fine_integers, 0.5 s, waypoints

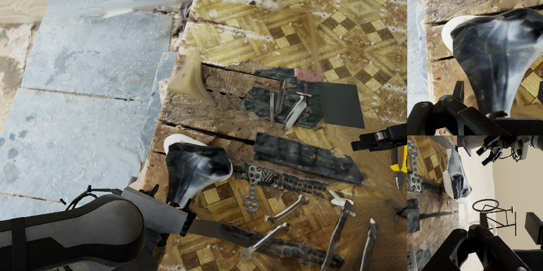R 535 -365 264, -43 88 -22, 0 24 97, 53. L 285 16 152, 61 -3 -79, -8 -100 -3, 89. Camera 310 -60 819, 22 8 -97, 32 -95 0
53518,-36503,26357,3779,-21813,-17055,5320,28501,1552,15160,-29695,1284,-10132,8863

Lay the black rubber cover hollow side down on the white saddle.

53511,-36513,26345,3759,-21810,-17046,5288,28342,1628,15314,-29696,1302,-10120,8880
